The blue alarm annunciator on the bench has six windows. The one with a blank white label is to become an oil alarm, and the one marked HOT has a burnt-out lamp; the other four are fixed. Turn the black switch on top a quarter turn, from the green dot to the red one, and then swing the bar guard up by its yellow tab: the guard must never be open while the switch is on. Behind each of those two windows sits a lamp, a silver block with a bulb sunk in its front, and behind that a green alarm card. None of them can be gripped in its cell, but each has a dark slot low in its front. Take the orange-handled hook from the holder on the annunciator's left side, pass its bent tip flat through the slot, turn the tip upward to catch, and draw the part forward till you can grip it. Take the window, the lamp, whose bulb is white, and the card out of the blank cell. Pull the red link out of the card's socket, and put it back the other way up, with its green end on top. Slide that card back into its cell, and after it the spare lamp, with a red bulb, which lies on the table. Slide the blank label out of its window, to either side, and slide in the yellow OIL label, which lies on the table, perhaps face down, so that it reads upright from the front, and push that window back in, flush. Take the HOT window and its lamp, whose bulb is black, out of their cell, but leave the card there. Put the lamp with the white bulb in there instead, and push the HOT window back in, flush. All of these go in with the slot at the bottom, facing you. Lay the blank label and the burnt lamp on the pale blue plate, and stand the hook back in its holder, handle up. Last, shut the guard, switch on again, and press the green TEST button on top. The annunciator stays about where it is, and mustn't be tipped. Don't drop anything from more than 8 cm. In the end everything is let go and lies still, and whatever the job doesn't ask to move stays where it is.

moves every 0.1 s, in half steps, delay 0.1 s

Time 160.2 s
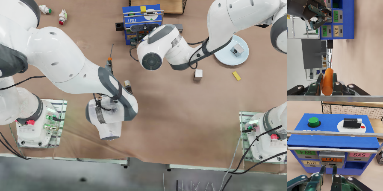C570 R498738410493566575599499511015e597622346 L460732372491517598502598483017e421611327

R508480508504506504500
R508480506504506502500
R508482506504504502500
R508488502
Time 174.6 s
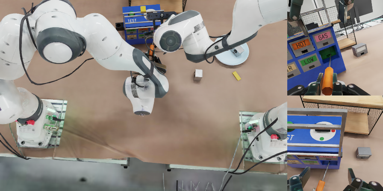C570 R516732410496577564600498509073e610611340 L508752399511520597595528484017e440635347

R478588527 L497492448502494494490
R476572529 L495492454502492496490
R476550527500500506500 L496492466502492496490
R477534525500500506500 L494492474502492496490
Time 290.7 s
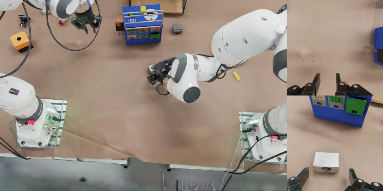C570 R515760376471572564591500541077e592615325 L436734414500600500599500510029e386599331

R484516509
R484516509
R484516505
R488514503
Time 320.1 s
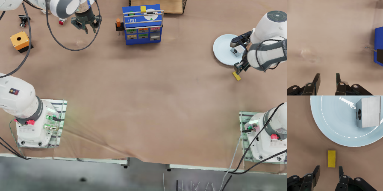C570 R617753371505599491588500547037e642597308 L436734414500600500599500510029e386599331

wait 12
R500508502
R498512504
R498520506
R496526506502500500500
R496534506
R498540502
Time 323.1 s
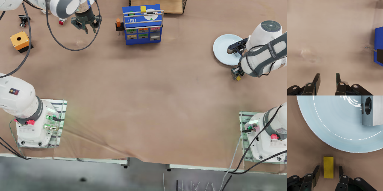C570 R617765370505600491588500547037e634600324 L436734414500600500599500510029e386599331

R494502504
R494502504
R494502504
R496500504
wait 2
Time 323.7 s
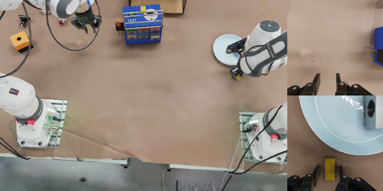C570 R616766371505600492588500547037e633600325 L436734414500600500599500510029e386599331

hold
hold
hold
hold
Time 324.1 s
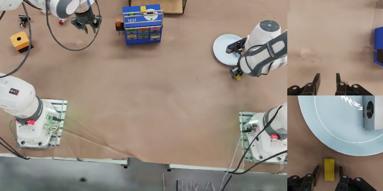C570 R617766371505600492588500547037e633600325 L436734414500600500599500510029e386599331

hold
hold
R500500498500500500483
R500500498500500500483
R500500498500500500484
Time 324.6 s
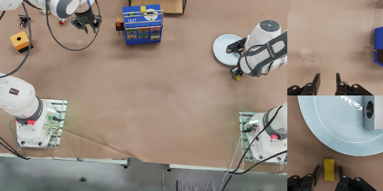C570 R617766371505600492588500547029e633600325 L436734414500600500599500510029e386599331

hold
hold
hold
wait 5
R502500496500500500479
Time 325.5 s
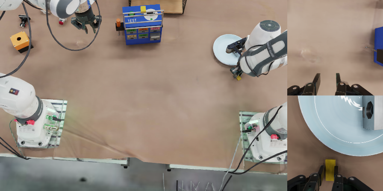C570 R617766371505600492588500547020e633600325 L436734414500600500599500510029e386599331

R502500498500500500479
R502500496500500500480
R502500496500500500481
R502500496500500500481
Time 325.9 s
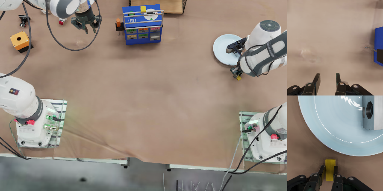C570 R617766371505600492588500547019e633600325 L436734414500600500599500510029e386599331

R502500496500500500481
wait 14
R502496498 L500494498498508500500
R500490498 L502486496498516502500
R498474500498502500490 L507466490496540508500
R494458500494506498490 L509448483497562512500
R480432505482522493490 L517422479495586518500
R463408518473536490490 L521404475495600520500
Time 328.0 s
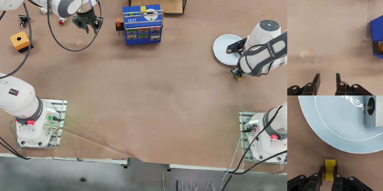C570 R617765369506599488589500546019e634600324 L438732412497600499600503492029e386599330

R432388536459556486490 L526392470495610522500
R408382543449568485490 L530390466495612520500
R391388548435574488490 L536396464493614520500
R383402553427574488490 L540402466493614518500
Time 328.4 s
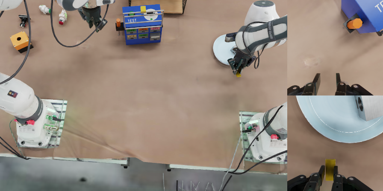C570 R610751370505594465598502520019e635599321 L444720409487599502581511443029e386598325

R381424557417568493490 L546410467493614518500
R381442563410564497490 L550416467491614519500
R384454569402556506490 L556422467491614519500
R384458573401552512490 L560426468491614519500
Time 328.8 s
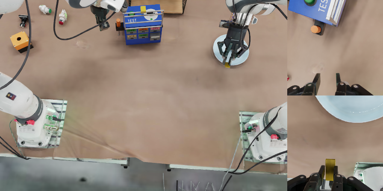C570 R591735372487572432599502484019e628605335 L453710404483598507536513408029e386598321

R382456575399542522490 L566432470491616521500
R378452575402534530490 L570436470491614523500
R382450571416522531490 L574444472491614525500
R388448567430514530490 L581452473491614525500
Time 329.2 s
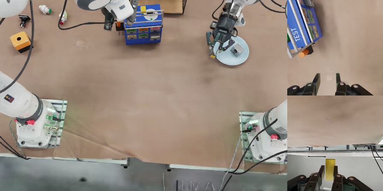C570 R574727379462529412592500460019e621622360 L464701399481597516479512403029e387598320

R411456555453506523490 L587464477492612529500
R435458546473500514490 L589472479492612531500
R464466536486498507490 L593480481494610534500
R482470529494498502490 L595482480496610536500
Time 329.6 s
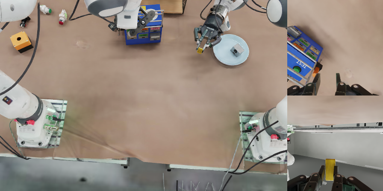C570 R560724383456502410590500456019e619637372 L478696394482595526429505430029e389598321

R493474524 L597486480500608540500
R497480522 L597488480504608542500
R499482518 L597492482511606545500
R499482518 L597496482515604549500
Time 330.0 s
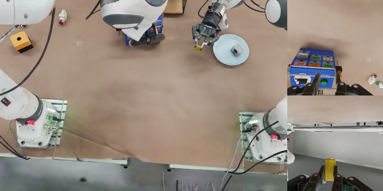C570 R559722385457502410590501457019e618638373 L492695390484591539403492478029e396600325

R499486516 L597500484521600551500
R499492512 L597504484523598553500
R498498506 L595506484531594554500
R498504502 L593508487535590556500
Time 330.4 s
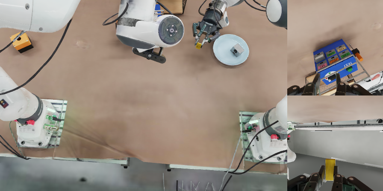C570 R559720387456501410590500456019e619638373 L507697386490581558408470526029e403602329

R498506498 L591512487543584558500
R498504498 L591514489549582557500
L591516489557576557500
L591520489563574556500
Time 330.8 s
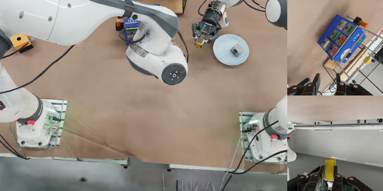C570 R559721387457500410590500457019e619639374 L521700383503563578438440551029e412607332

L589524489569568554500
L588528489575562552500
L588536491581556547500
L589542489585552545500
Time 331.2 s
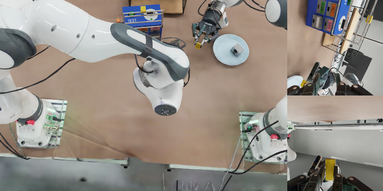C570 R559720387457500410590500457019e619639374 L536705379524535591474412541029e424614333

L595552486574540538500
L599560484566530530500
L594552491545514519500
L588542497531504512500
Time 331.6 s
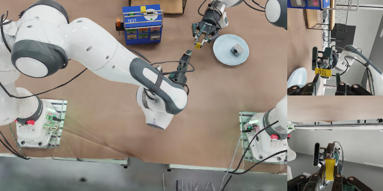C570 R559720387457500410590500457019e619639374 L549717374543508590496401511029e437626333

L564518506518498507500
L543494516514494505500
L523478521510494503500
L511468521510494503500
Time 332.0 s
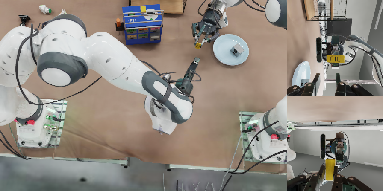C570 R559720387457500410590500457019e619639374 L558725371546503589499400505029e446637332

L507468518510494503500
L505470516510494503500
L503472516508494504500
L503478514506496504500
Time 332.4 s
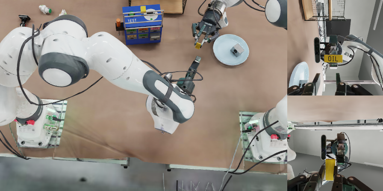C570 R559720387457500410590500457019e619639374 L559723372545502589499400503029e446637332

L501486510
L498494506
L496500504
L496502504
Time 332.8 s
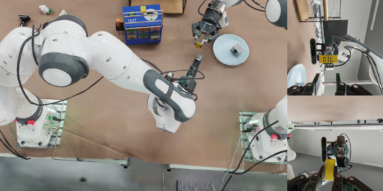C570 R559720387457500410590500457019e619639374 L559720373544500590500400500029e446637332

L496502502
hold
hold
hold
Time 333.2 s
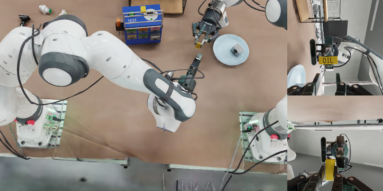C570 R559720387457500410590500457019e619639374 L559720374543500590500400500029e446637332

L498502496
hold
hold
hold
hold
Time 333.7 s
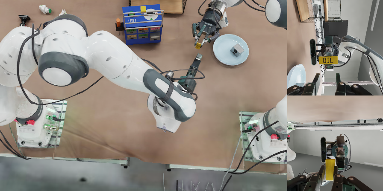C570 R559720387457500410590500457019e619639374 L559721374544500590500400500029e446637332

hold
hold
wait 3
R500502500504500508490 L502498502
R500502500507500518490 L502498504
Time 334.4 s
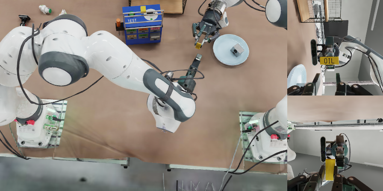C570 R559720387457500410590500457019e619639373 L559721374544501590500400500029e446637333

R500502500518500541490 L505500510500504500500
R500502500530500560490 L507502514500508500500
R500502500539500584490 L509502520500512500500
R502502502546500598490 L509504523500514500500
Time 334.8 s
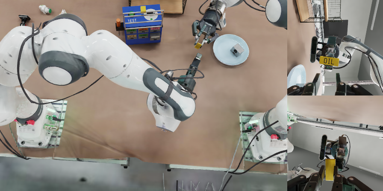C570 R558720387456500410588522458019e620639374 L559721375545500590501400500029e446637333

R506506504552500605490 L509504525500514498500
R508510504554500609490 L507502524500514498500
R508512504554500609490 L505500518498512496500
R506512504555500611490 L505498512498510496500
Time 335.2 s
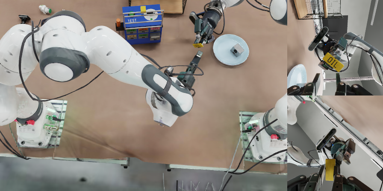C570 R558719386456499410561573469019e623639374 L561722379549500587502400499029e445637336

R504514504550498601490 L502494504498508496500
R504514506547498591490 L502492500498506494500
R504516508534498568490 L502490498498506494500
R502516508525498549490 L502490498498506494500
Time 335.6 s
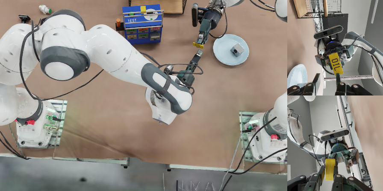C570 R559718386456499410517598491019e626639375 L561723380550500587502400499029e445637336

R504518508516500529490 L500490500498506494500
R504518508509498518490 L500492500498504496500
R504518508505498510490 L498492498
R504518508504498506490 L500494496
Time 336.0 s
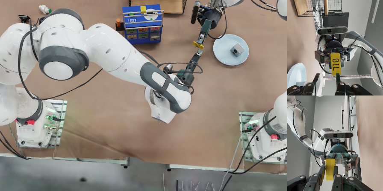C570 R558718386456499410503600498019e627639375 L561722380552500586500400500029e444636336

R504518508504498506490 L502498494
R504518508504498506490 L502502496
R504514508 L502504500
R503510510 L500504502
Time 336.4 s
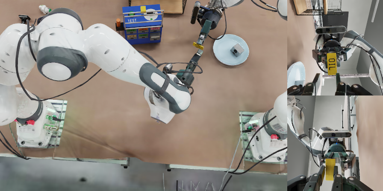C570 R559719386456500410501600499019e628639376 L561721379553500585500400500029e444635336

R501506510 L500504504
R498502508 L500504502
R498500506 L500504502
L500504502
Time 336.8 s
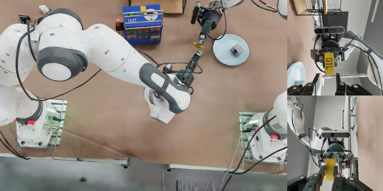C570 R559720387456500410500600500019e629641377 L561721379553500585500400499029e444635335

L500504502
L500504502
R502498496 L500504502
R502498496
R500498496
R500498496
R500498496
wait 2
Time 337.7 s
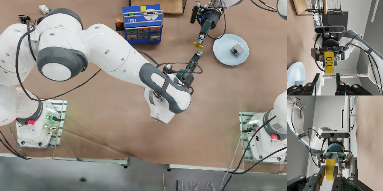C570 R559720387456500410500600500019e629641377 L561721379553500585500400499029e444635335

hold
hold
hold
hold
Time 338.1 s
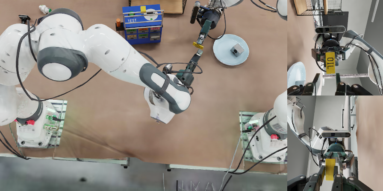C570 R559720387457500410500600500019e628641377 L561722379553500585500400500029e444636335

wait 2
L504498502
L504500504
L507500510
L509500516
L511500519
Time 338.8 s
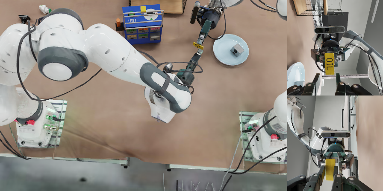C570 R559720387457500410500600500019e628641377 L561722380552499585500400500029e444636336

L515500521
L517502519
L517502515
L517502509
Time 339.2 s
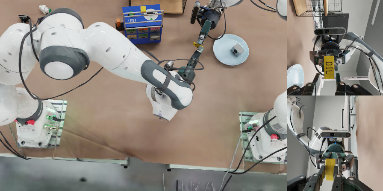C570 R559720387457500410500600500019e628641377 L562721384551500586499400500029e444637337

L514500505
L512500501502504504500
L512500499502504504500
L510500499502504504500
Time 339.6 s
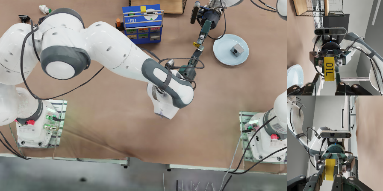C570 R559720387457500410500600500019e628641377 L563722385550500586498400501029e445637337

L510500499502504504500
L508498500502504504500
L508498498504504504500
L506496498504504504500
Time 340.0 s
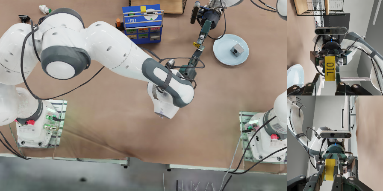C570 R559720387457500410500600500019e628641377 L563722385551501586499400501029e445637337

L506496496
L504498496
hold
hold
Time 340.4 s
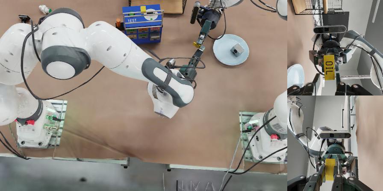C570 R559720387457500410500600500019e628641377 L564722385552500585500400500029e445637337

hold
L498500498500500500470
L498500498500500500470
L498500498500500500472
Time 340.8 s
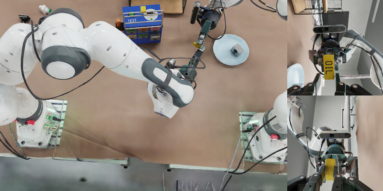C570 R559720387457500410500600500019e628641377 L564721385552500585500400500023e445637337

L498502498500500500481
L498500498500500500481
L498500498500500500481
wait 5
L498500500
hold
hold
hold
hold
R500498500500500500515
R500498502500500500515
